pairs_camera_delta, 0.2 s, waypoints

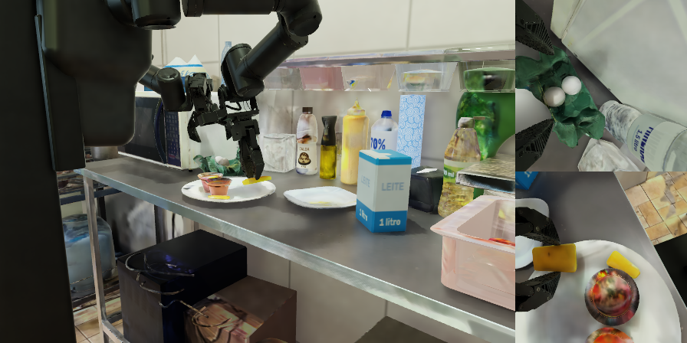R -7 19 1095, 21 98 0, -39 9 92, 44. L -155 -94 1386, 12 70 70, 99 -9 -9, 95. Camera 327, 0 -98 -22

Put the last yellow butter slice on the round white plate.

R: position x=-14 y=+9 z=+2 rotation rx=-0.9 ry=-0.5 rz=-0.5 grip=-4 | L: position x=+0 y=+0 z=+0 grip=-1
